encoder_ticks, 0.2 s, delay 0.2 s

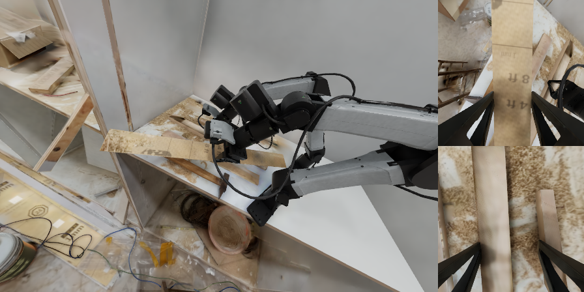R joints 43 132 102 -39 7 16, 394 163 24, 34 15 -93, 43 -90 1, 87. L joints 31 59 43 -45 2 -31, 219 302 126, 42 21 -88, 82 -51 27, 61. Camera 56 554 420, 41 -62 -67, -61 -73 30
2542,3546,3203,1600,2130,2236,87,2396,2719,2535,1531,2067,1693,61

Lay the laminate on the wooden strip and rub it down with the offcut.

2560,3436,3149,1576,2127,2231,80,2396,2719,2535,1531,2067,1693,20
